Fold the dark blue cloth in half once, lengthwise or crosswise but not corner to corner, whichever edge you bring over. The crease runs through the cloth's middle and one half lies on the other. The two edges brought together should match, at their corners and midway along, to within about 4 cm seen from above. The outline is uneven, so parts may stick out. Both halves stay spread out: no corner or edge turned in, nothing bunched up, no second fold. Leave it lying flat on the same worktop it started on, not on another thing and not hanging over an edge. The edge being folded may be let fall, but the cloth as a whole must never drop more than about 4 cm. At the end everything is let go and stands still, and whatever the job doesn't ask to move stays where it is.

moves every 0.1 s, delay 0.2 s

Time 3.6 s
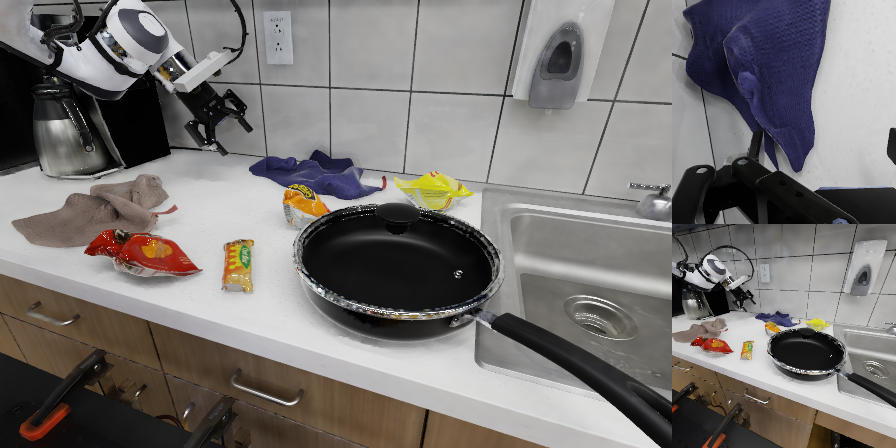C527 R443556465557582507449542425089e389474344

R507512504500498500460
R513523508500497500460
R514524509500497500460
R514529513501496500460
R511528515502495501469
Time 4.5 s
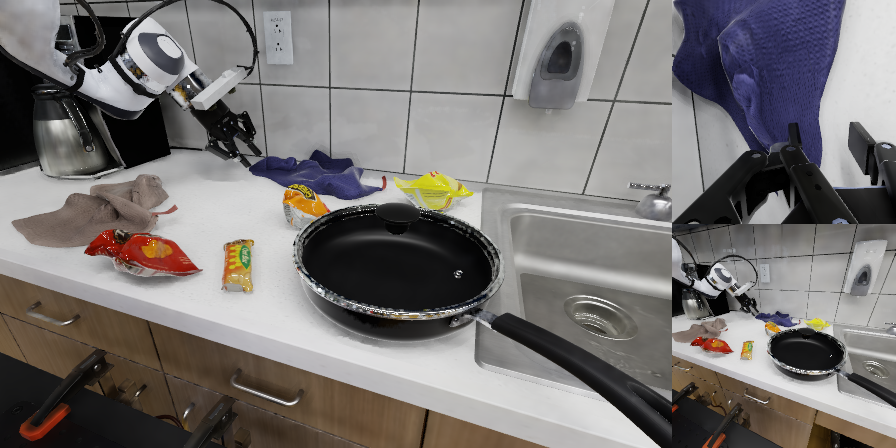C527 R449565466558581507453541422039e392479348

R499512510503498502500
R499512510503498502500
R499513510503499502500
R499514510503499502500
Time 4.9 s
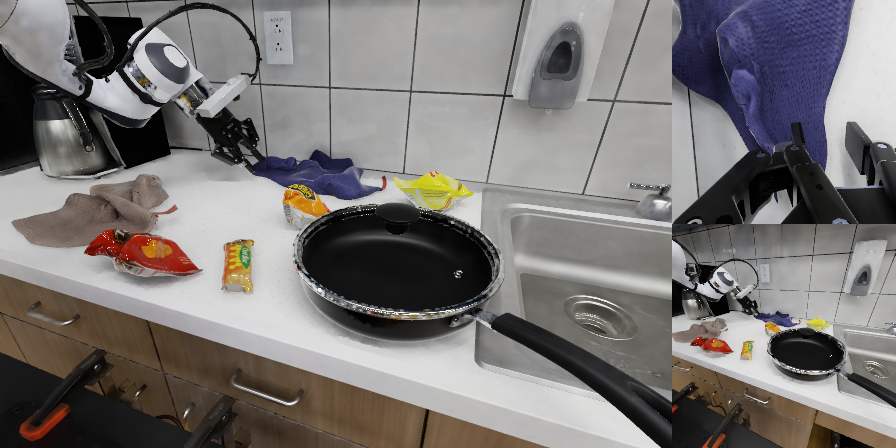C527 R451569468558581508454541421037e393482349

R498514510503499503500
R498512509503499503500
R497509508503499503464
R497507507503500503464
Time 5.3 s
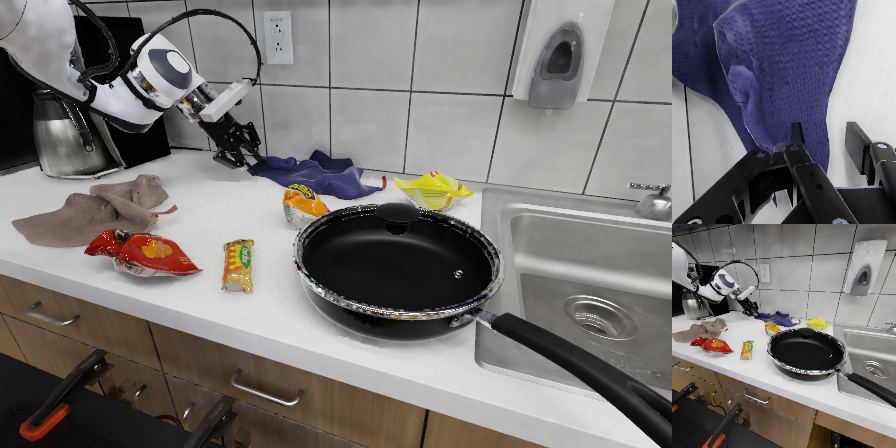C527 R452572468559581508455541421037e394484350

R496506507503500503467
R496505507503500503476
R497505505503500502485
R498504503502500502492
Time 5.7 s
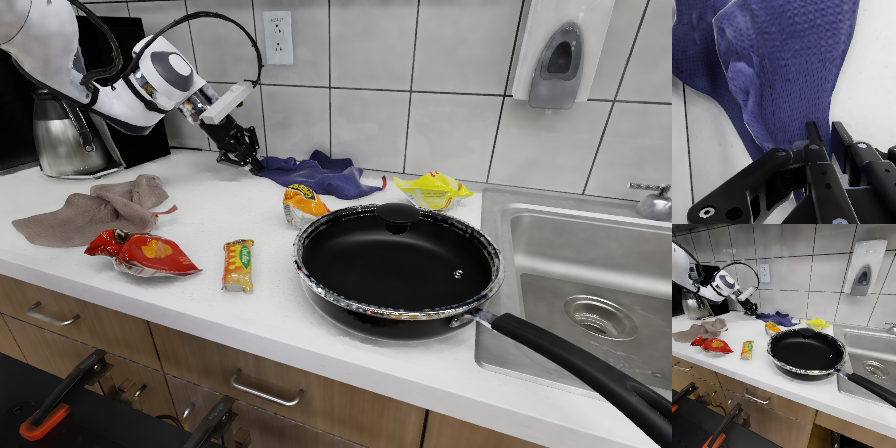C527 R451572469558581509455541421012e394484350

R499502501501500501492
R499501500500500500492
hold
hold
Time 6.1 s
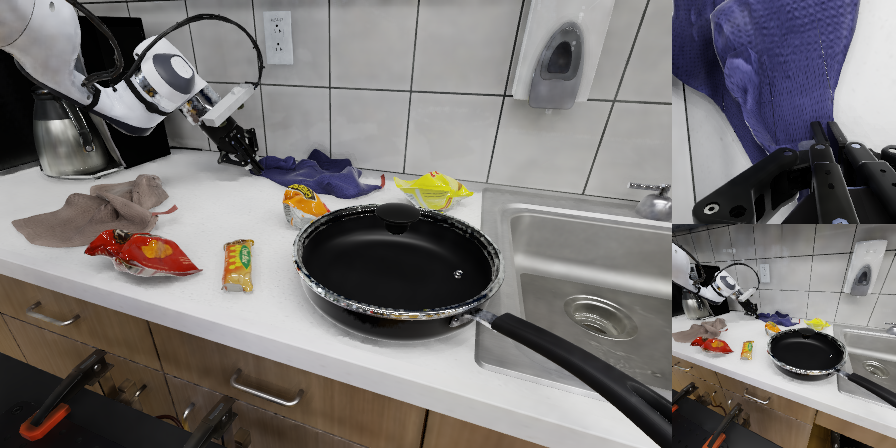C527 R451573470557582511454542422009e395485351

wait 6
R499491500504500508492
R499482500508500515492
R500474498510500522492
R502467492510500526492
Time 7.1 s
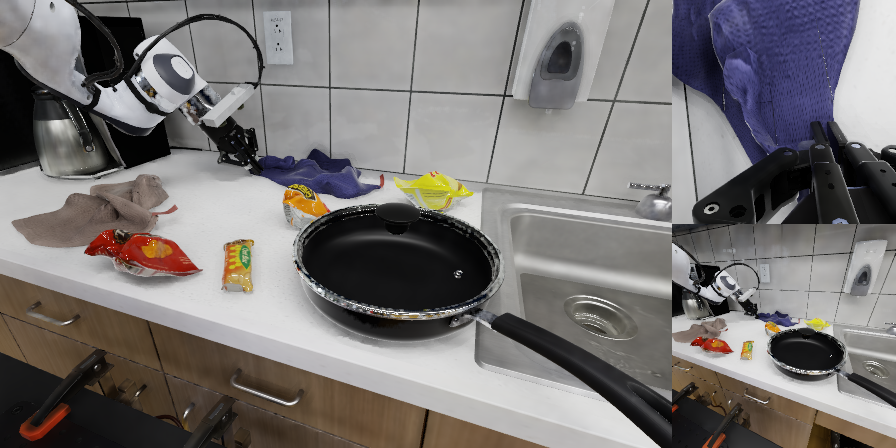C527 R450573472554583514453544423009e396482350

R502464487511499528492
R501464483511499528492
R500466480511498528492
R499468478511498528492
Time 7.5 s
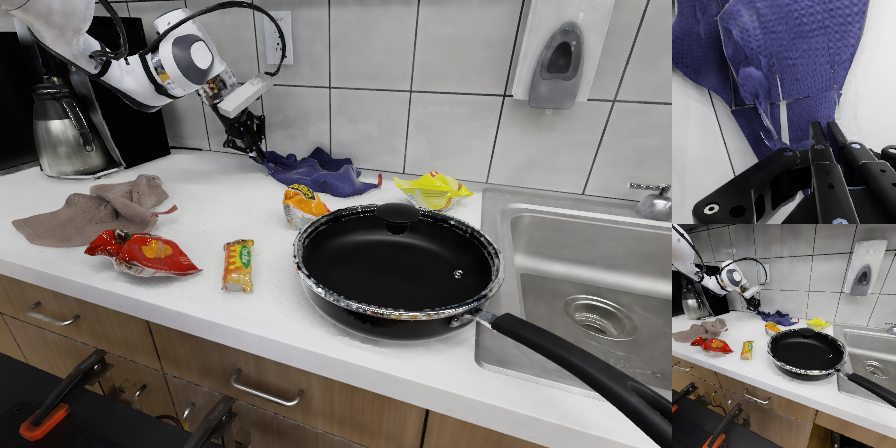C527 R453565475536590524443541429009e402474349

R500470478511498527492
R501470477511498527492
R504471477511498526492
R506473476511498526492
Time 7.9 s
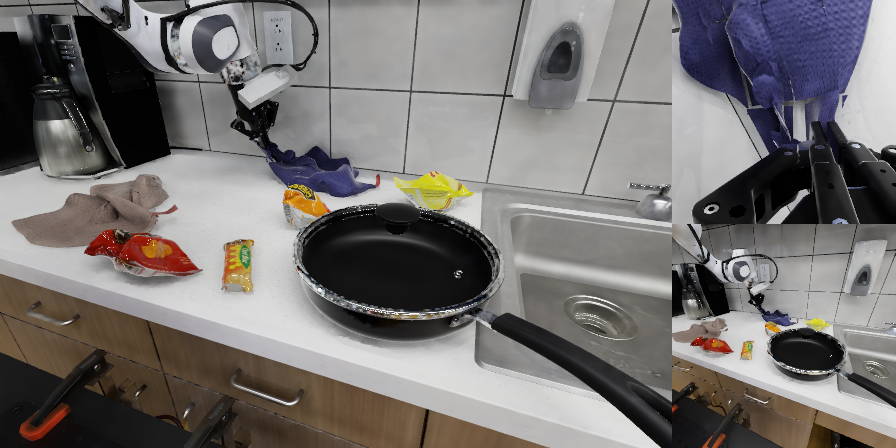C527 R456555473508593537431532435009e414459344

R509475476512498525492
R509477475512498525492
R509479474511497524492
R509480474511497525492
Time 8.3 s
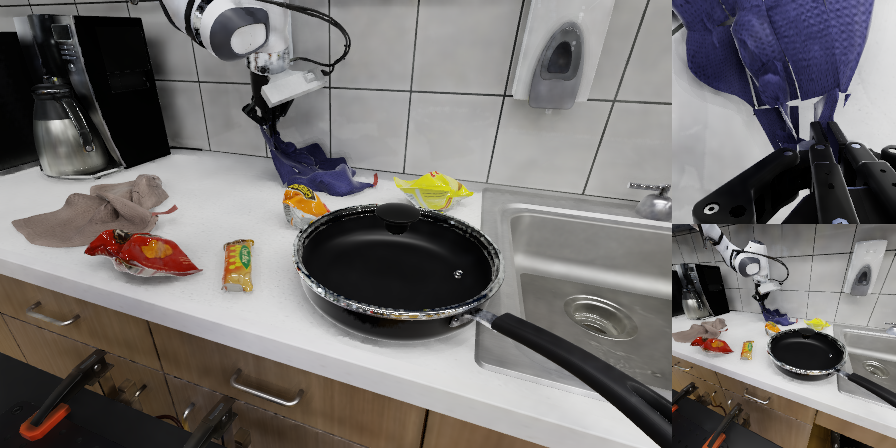C527 R460548472487587548424523439009e425453339

R510482475511497525492
R511484475511497525492
R512487475511497524492
R513489476511498524492
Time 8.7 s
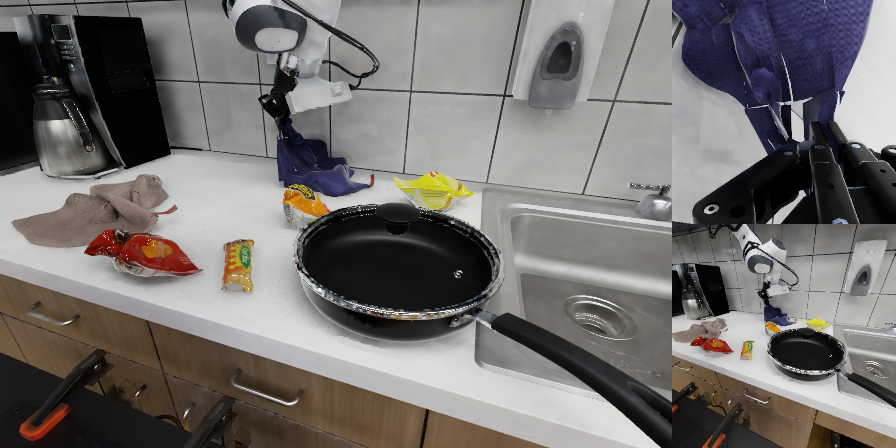C527 R467542468466574559420510441009e436449335

R514491477512498525492
R515493478512498525492
R517498479512498525492
R518502481511499524492
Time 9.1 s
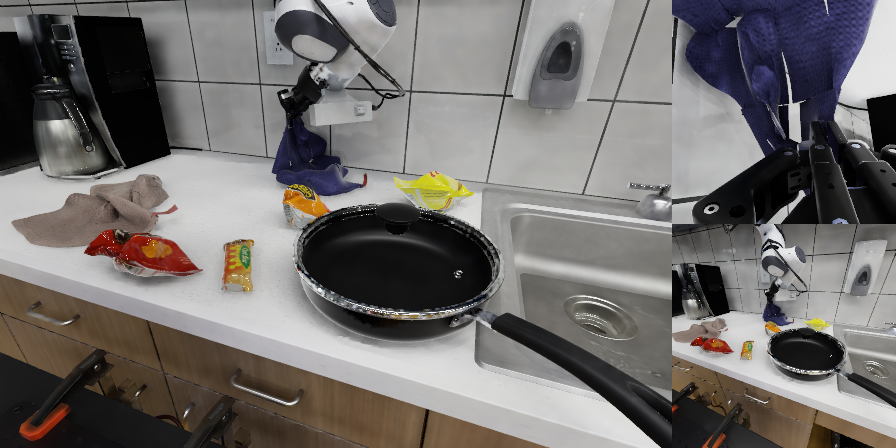C527 R474536464449554567419496441009e446450332

R517509484508499517492
R517515487505499509492
R515515489502498504492
R514513490
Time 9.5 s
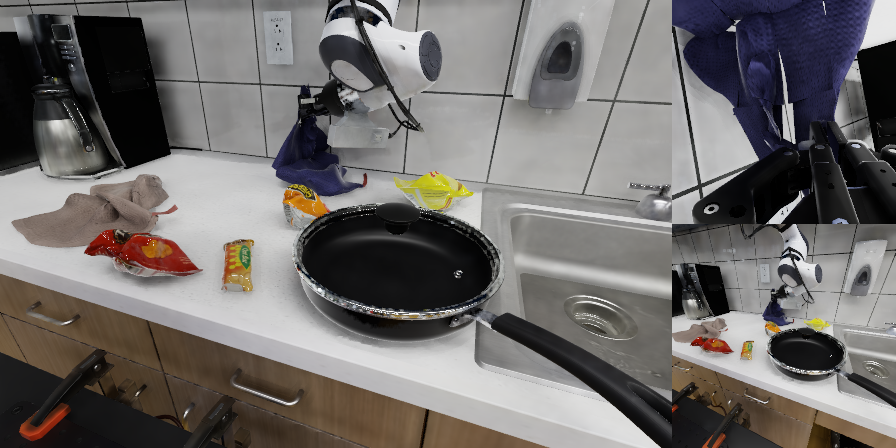C527 R483536457440534572421484441009e456453330

R515512490
R517514488
R518517486
R518520485499497500492
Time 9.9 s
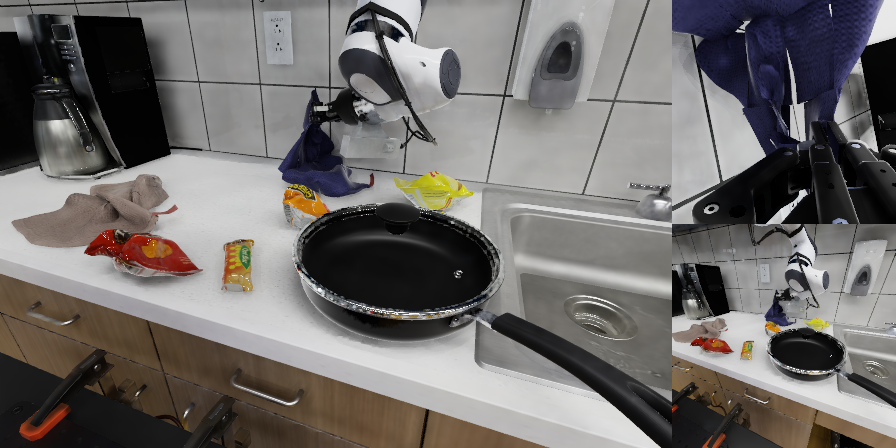C527 R488538456439532573421484441009e459456330

R510518487499497499520
R503515490499496499520
R497512493498496499519
R495510494498496499510
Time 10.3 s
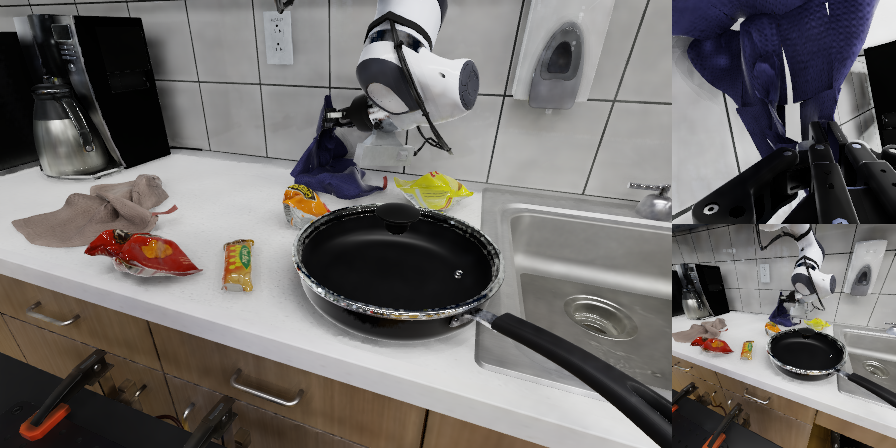C527 R494540454440531574420484442014e462458330

R495509493498497499500
R495510493498497499500
R495510493498497499500
R496508495498498499500
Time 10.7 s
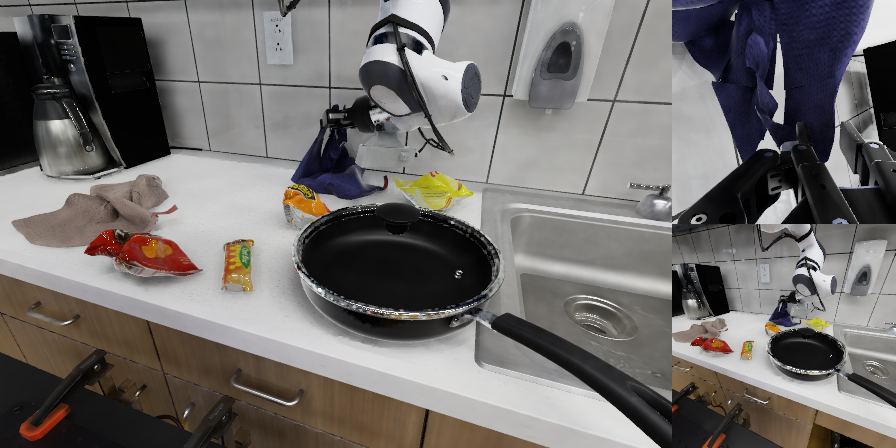C527 R494541453439530573421484441029e463459331

R497505497
R498502498
hold
hold
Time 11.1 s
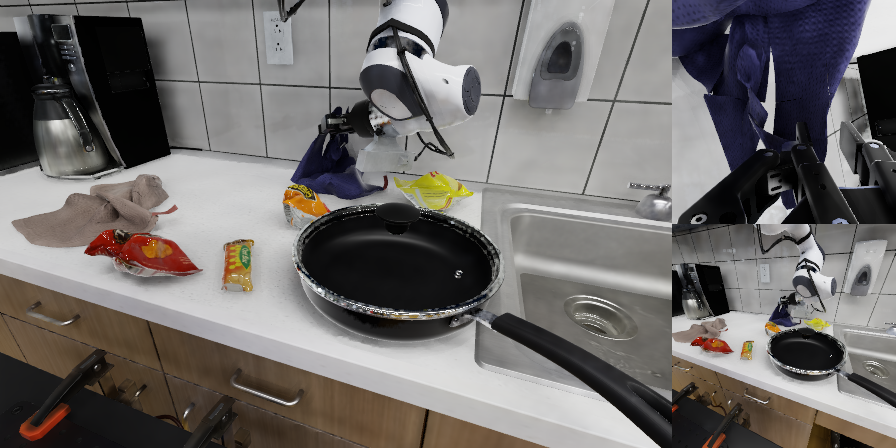C527 R493543452438532572422483440029e463460331

R503495492
R506491485
R509486478
R510482473
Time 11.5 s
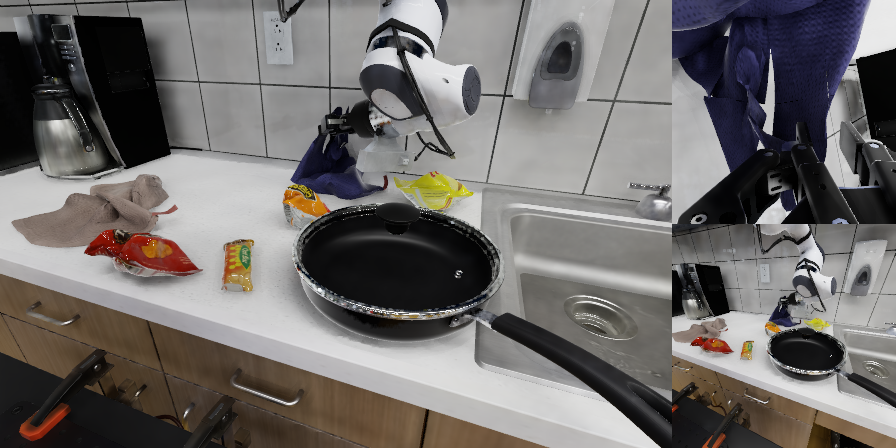C527 R493543452438532571422483439029e462459331

R511479474498498493500
R512478477497496485500
R513480487495495479500
R515484497495495476500
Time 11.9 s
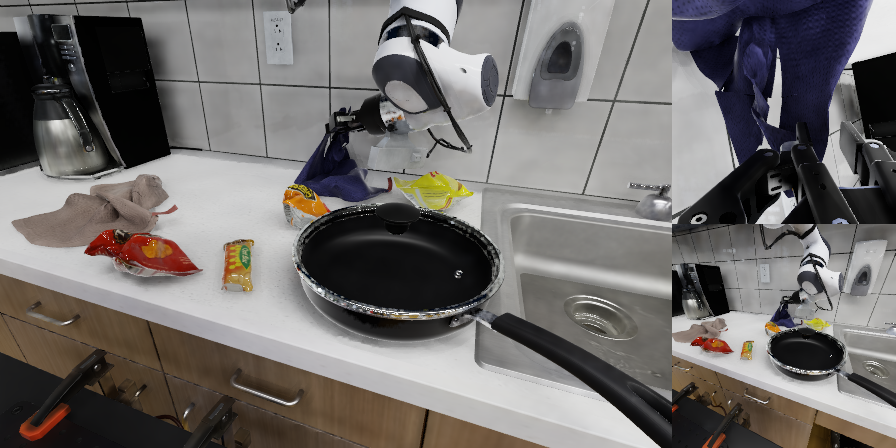C527 R498540445438538569423487437029e462457329

R517492508494495474500
R518498515494495473500
R514501514496497481500
R514503515497498482500
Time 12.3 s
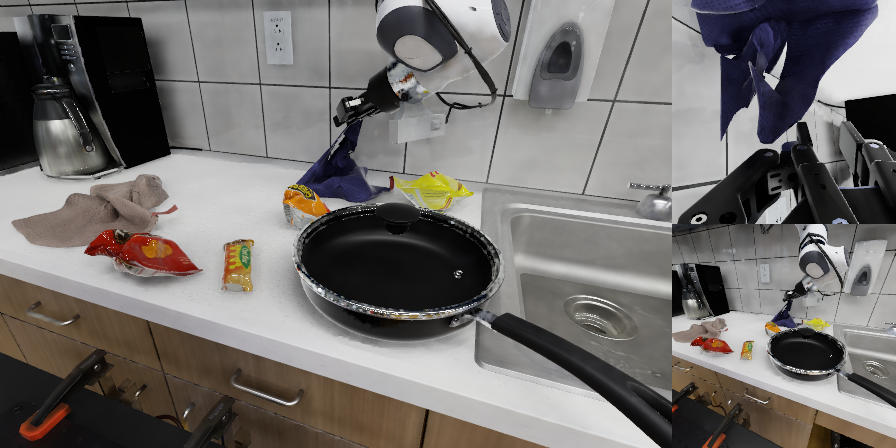C527 R502536443443554562426500433029e459453328

R516505514497498484500
R518506514497498483500
R515505513498499488500
R513506513499500489500
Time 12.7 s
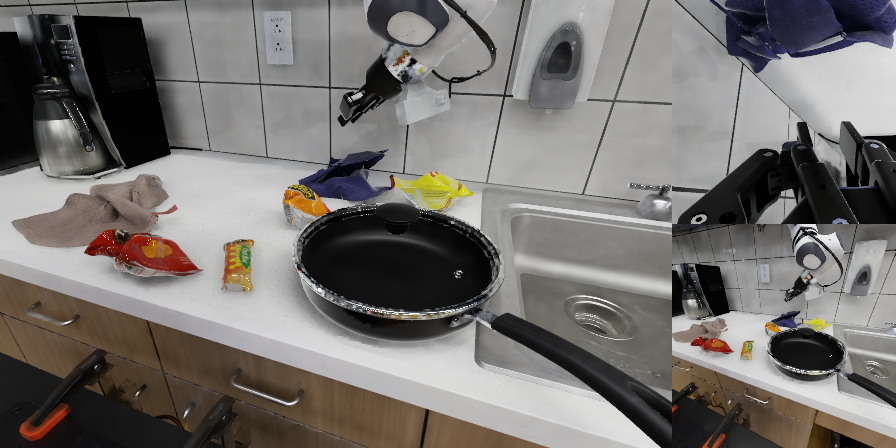C527 R505537446452567556431511428029e456453330

R512506513499500489500
R513507513498499489500
R512506514498499488500
R512505515498499488500
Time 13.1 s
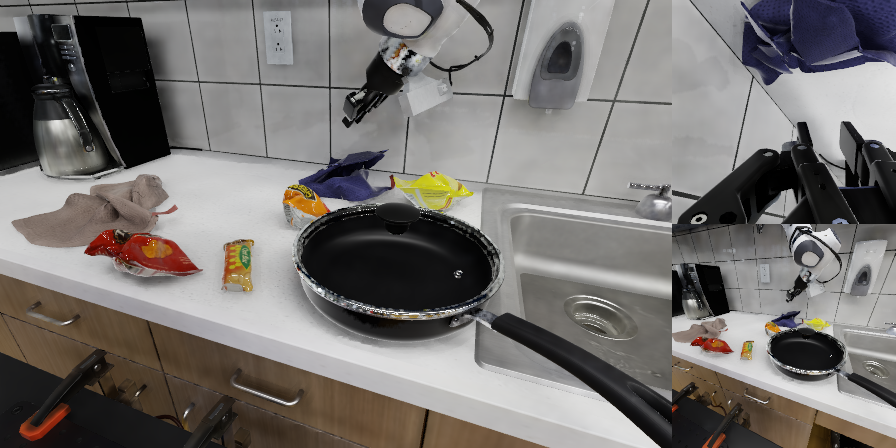C527 R507538448457572554434515427029e454454332

R510504513499500491500
R508503511500501495500
R508502508501502497500
R508501507501502498500
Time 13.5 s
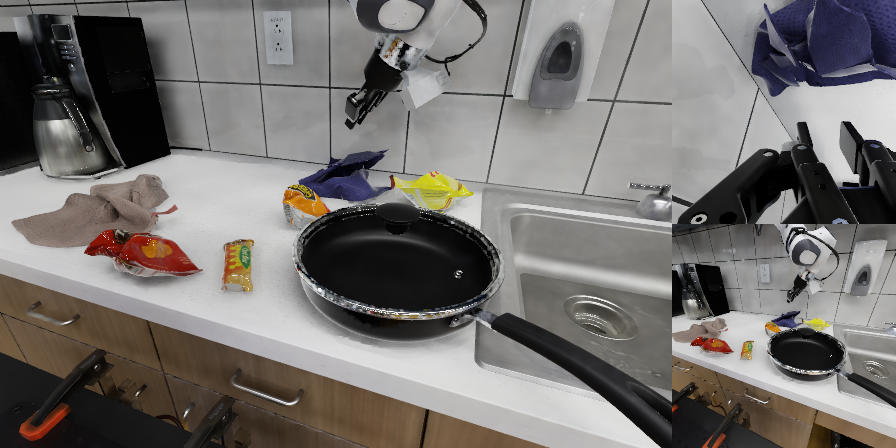C527 R508539450462577551438519424029e453455334

R508501506501502498500
R507500506
R505501506
R503501504
